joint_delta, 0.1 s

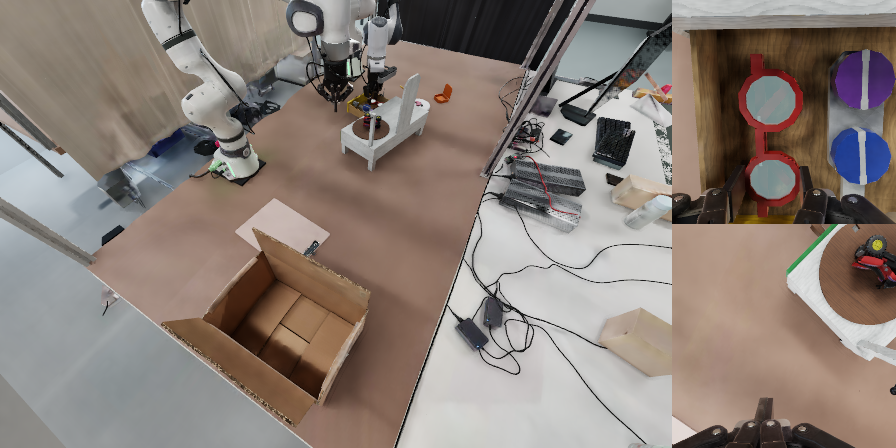R joints -2 -24 28 -135 11 113 -102, 381 -325 317, 0 0 -100, 86 52 0, 0. L joints -31 10 -18 -141 8 149 -40, 318 163 91, 0 0 -100, -26 -97 0, 45. Camera 853 -1111 864, -31 50 -81, 86 51 -2

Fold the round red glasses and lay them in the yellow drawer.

R500501500500500500500499 L500502498494495502503510
